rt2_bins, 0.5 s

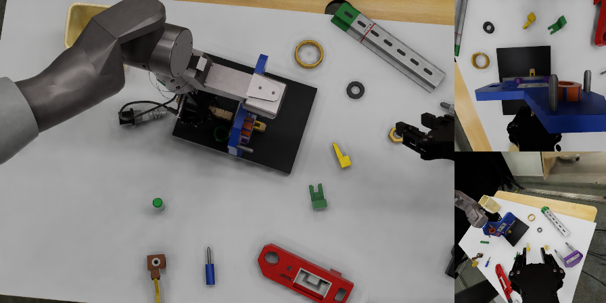R 400 -237 168, 43 53 -73, 45 -83 -34, 37. L 429 48 39, -6 -24 -97, -97 23 0, 13. Camera 149 -7 1087, 20 2 -98, 10 -99 0

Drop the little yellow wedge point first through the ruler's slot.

0 120 147 106 77 165 128 117 129 134 151 128 129 130 173
